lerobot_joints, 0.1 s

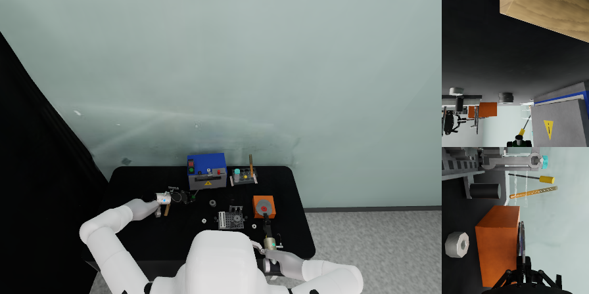R joints 36 54 -98 -98 5 43 -61, 455 -240 68, 100 3 -7, 7 0 100, 3. L joints -81 48 121 -66 101 21 40, 527 166 100, 32 -83 -45, 93 36 0, 19. Camera -103 12 1194, 69 0 -73, 3 -100 2
{"right_j1.pos": 36.0, "right_j2.pos": 54.1, "right_j3.pos": -97.9, "right_j4.pos": -97.6, "right_j5.pos": 5.4, "right_j6.pos": 43.1, "right_j7.pos": -61.4, "right_grip.pos": 4, "left_j1.pos": -80.7, "left_j2.pos": 48.2, "left_j3.pos": 121.2, "left_j4.pos": -65.7, "left_j5.pos": 100.8, "left_j6.pos": 20.9, "left_j7.pos": 40.4, "left_grip.pos": 27}

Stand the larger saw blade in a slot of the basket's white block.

{"right_j1.pos": 36.0, "right_j2.pos": 54.1, "right_j3.pos": -97.9, "right_j4.pos": -97.6, "right_j5.pos": 5.4, "right_j6.pos": 43.1, "right_j7.pos": -61.4, "right_grip.pos": 0, "left_j1.pos": -80.7, "left_j2.pos": 48.2, "left_j3.pos": 121.2, "left_j4.pos": -65.7, "left_j5.pos": 100.8, "left_j6.pos": 20.9, "left_j7.pos": 40.4, "left_grip.pos": 0}
